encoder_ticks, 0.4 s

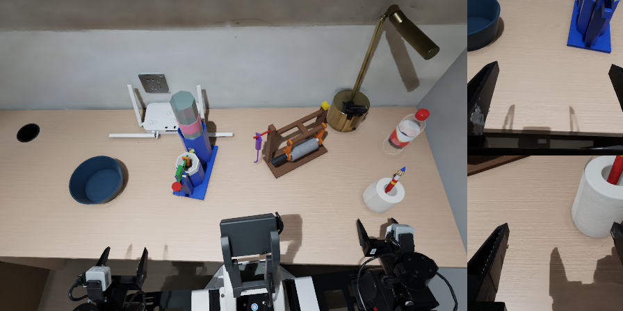R joints -1 13 -4 5 -4 3, 139 -335 123, 93 -9 -37, -10 -100 0, 79. L joints -3 15 -7 0 0 -3, 138 293 164, 95 -13 -27, -13 -99 3, 86. Camera 1 15 851, 47 -1 -88, -12 -99 -5
2033,2200,1997,2106,2005,2083,79,2018,2216,1972,2043,2049,2014,86

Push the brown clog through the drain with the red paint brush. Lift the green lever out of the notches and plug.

2021,2547,1810,2155,1863,2206,34,1817,2709,1620,2215,2085,1970,35
